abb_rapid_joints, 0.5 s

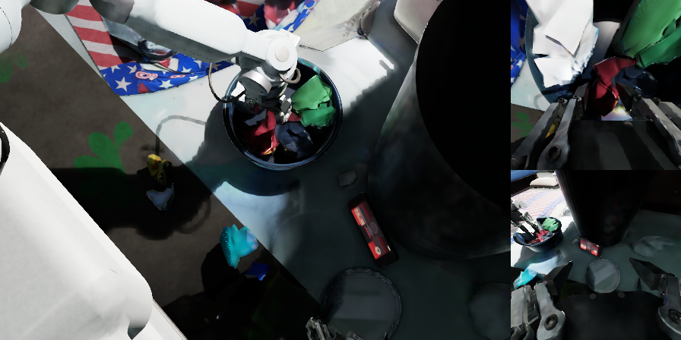R joints -121 48 42 113 33 -2 -6, 297 -338 223, 78 20 -60, 26 -96 2, 101. L joints 6 -70 67 -63 -147 16 -58, 472 78 78, 1 0 -100, 33 -94 0, 49. Camera 131 -250 1352, 18 20 -96, 73 -68 0
T_ROB_R: MoveAbsJ [-121.0,48.3,42.2,113.4,32.5,-2.3,-5.7], vmax, fine, tool0;
T_ROB_R: g_MoveTo 101.4;
T_ROB_L: MoveAbsJ [5.9,-69.7,67.0,-63.3,-146.8,15.5,-58.3], vmax, fine, tool0;
T_ROB_L: g_MoveTo 48.8;

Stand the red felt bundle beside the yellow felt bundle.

T_ROB_L: MoveAbsJ [9.1,-73.0,66.7,-55.9,-144.4,17.4,-54.6], vmax, fine, tool0;
T_ROB_L: g_MoveTo 43.8;
